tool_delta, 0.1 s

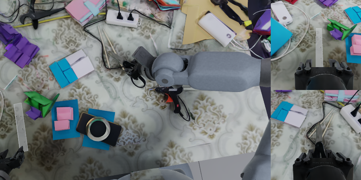R -25 1080 317, -40 86 30, 60 0 80, 34. L -426 1055 5, -10 87 49, 98 0 21, 51. Camera 1149, 0 98 20, 100 0 0

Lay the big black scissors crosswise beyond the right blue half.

R513464511513499476478 L500500500500500500501
